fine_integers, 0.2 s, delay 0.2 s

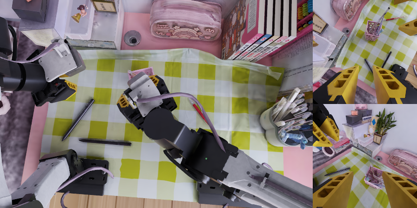R 205 51 216, 70 58 -41, 66 -75 6, 59. L 214 208 226, 24 -43 -87, -86 -50 1, 29. Camera 49 -8 801, 21 2 -98, 7 -100 0
20487,5101,21607,-22204,-8821,-14664,5924,21391,20843,22584,24308,-13965,6431,2922

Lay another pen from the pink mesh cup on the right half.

20792,5272,18785,-22084,-8385,-15361,5994,21411,20840,22604,24335,-13950,6433,2992
